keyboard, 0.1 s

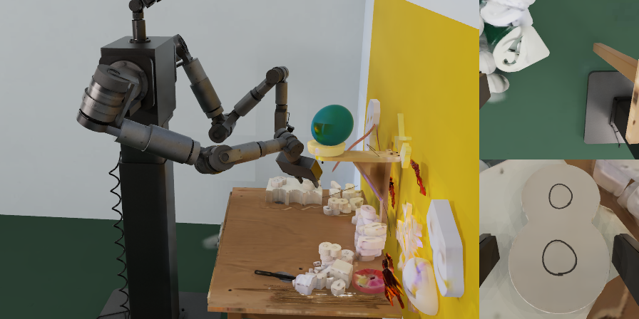R 261 822 1997, 39 77 50, 78 0 -62, 62. L 170 755 2242, 1 100 -4, -12 -4 -99, 80. Camera 896, 0 34 94, 100 0 0

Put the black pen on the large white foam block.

R> a2 r9 s1
